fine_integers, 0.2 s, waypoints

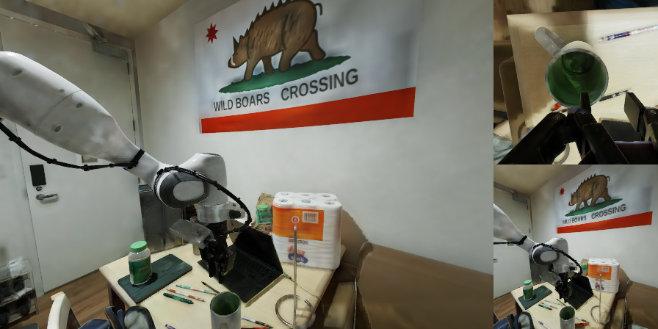R 559 -219 218, 0 -4 -100, -1 100 -4, 40. Camera 233 -629 599, 74 66 -12, 66 -75 -2
55865,-21920,21829,79,-31371,563,4023

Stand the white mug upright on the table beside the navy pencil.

55645,-21950,21913,73,-31414,687,4002
